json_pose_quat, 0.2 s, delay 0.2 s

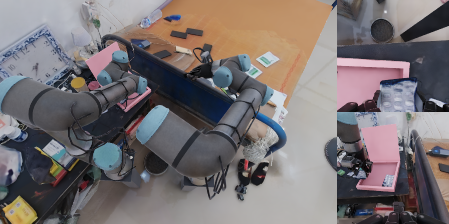R 438 -120 267, 26 72 -65, 86 -47 -18, 1. L 391 254 72, -17 14 -97, -78 59 22, 59. Camera -196 -50 1042, 47 1 -88, 6 -100 2
{"right": {"position": [0.438, -0.120, 0.267], "rotation": [0.281, -0.799, -0.429, -0.314], "gripper": 0.001}, "left": {"position": [0.391, 0.254, 0.072], "rotation": [0.045, 0.441, -0.891, -0.103], "gripper": 0.059}}

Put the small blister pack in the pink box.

{"right": {"gripper": 0.000}, "left": {"position": [0.429, 0.251, 0.064], "rotation": [0.064, 0.409, -0.900, -0.139], "gripper": 0.019}}
